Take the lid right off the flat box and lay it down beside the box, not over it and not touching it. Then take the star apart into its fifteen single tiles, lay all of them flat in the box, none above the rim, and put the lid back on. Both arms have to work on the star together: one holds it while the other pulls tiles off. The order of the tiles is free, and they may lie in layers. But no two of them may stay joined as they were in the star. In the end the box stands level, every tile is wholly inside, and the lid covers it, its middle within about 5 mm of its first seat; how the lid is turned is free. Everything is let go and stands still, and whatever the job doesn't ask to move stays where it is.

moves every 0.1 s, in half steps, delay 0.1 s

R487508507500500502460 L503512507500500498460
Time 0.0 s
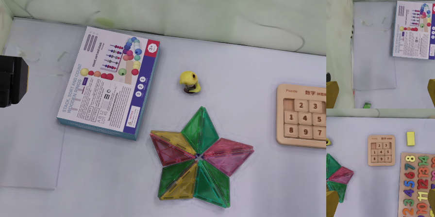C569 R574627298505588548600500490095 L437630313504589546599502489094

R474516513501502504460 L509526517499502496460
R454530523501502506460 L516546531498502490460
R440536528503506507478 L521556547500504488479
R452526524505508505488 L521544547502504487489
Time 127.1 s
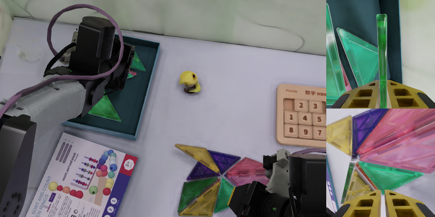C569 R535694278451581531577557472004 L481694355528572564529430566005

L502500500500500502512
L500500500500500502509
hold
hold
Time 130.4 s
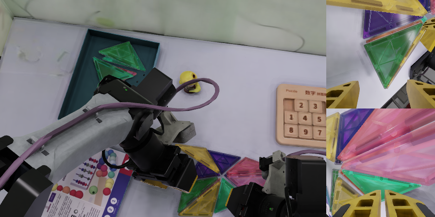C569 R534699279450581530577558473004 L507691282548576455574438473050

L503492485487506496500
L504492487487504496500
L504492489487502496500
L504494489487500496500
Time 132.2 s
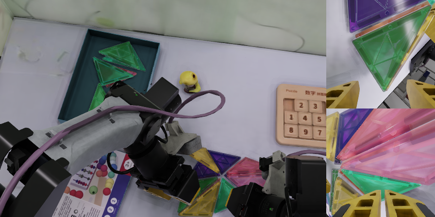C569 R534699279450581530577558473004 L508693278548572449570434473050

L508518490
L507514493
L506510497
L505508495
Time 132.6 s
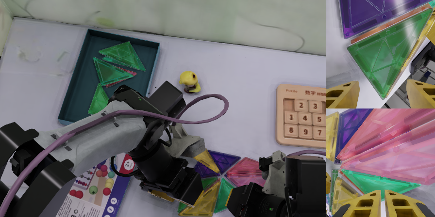C569 R534699279450581530577558473004 L510694277548572450569434472050

L503506495
L501506496
L501504496
L501504496
L501504496
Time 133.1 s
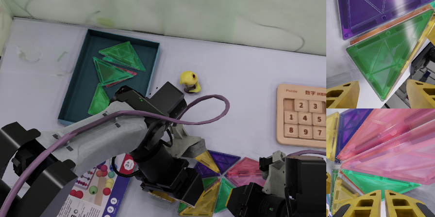C569 R534699279450581530577558473004 L510694277548571449570434473050

L499504496
L499504496
L497504496
hold
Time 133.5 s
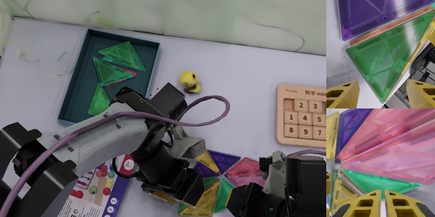C569 R534699279450581530577558473004 L511695277548572449570434474050

hold
hold
hold
L500500500500502500489
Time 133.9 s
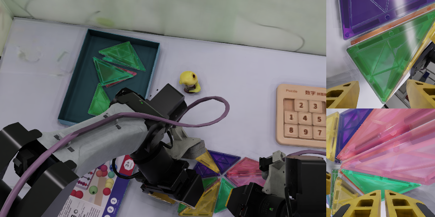C569 R534699279450581530577558473004 L510695277548571449570434474050

L500500500500502500489
L500500500500502500468
L500500500500502500474
L498500502500502500486
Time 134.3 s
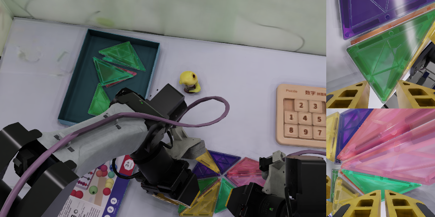C569 R534699279450581530577558473004 L510695277548571449570434474027

L498500502500502500487
L498500502500502500487
R498504502 L499494504
R498506502 L499488506
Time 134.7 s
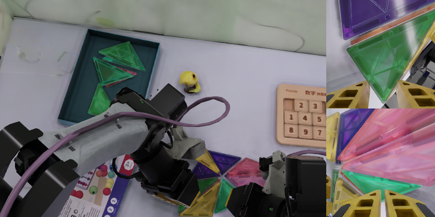C569 R534699279450581530577558473004 L510695277548571449570434473027

R499508504 L499484506
R499506506 L502480508
R499506506 L502476508
R499504504 L503472507
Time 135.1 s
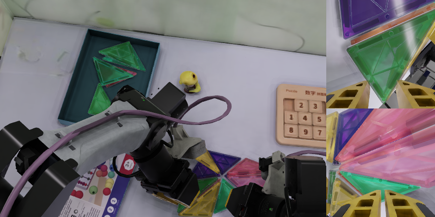C569 R534699279449581530577558473004 L510694277546572448571435473027

R501506504 L503476507
R501506504 L505478505
R501506504 L505480505503500493490
R501506504 L505482505503500493490
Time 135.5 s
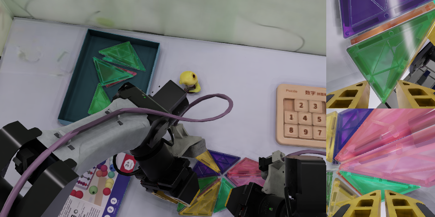C569 R534699279449581530577558473004 L510693277545572448572436474027

R503506504 L505482505503500493490
R501504504 L507482507502498491490
L505484507503498493490
L503488506
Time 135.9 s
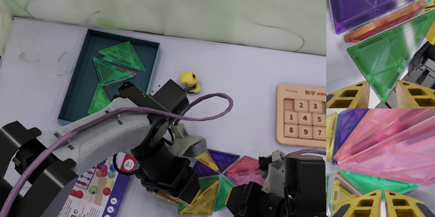C569 R534700279449581530577558473004 L510692277546571447571434474027

L501490506
L501494506
L501500504
hold
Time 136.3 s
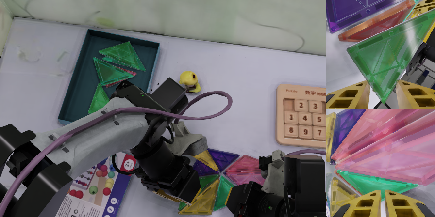C569 R534700279449581530577558473004 L511691277548571448570433473027

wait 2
L496488503
L491476504
L481462498
L473454489
L477468484
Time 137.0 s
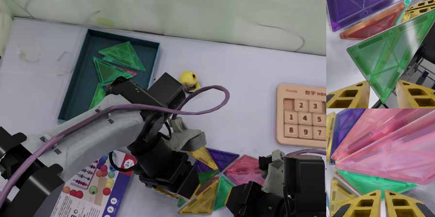C569 R534700279450581530577558473004 L510687279549571450569433473027

L483484485
L489500488497504505490
L492504491497502505490
L493504493
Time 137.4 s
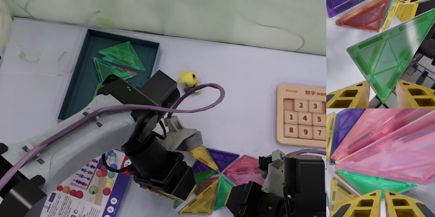C569 R534700279450581530577558473004 L508684277550571450569433473027

L495504495
L495504497
L498504498
L498504498
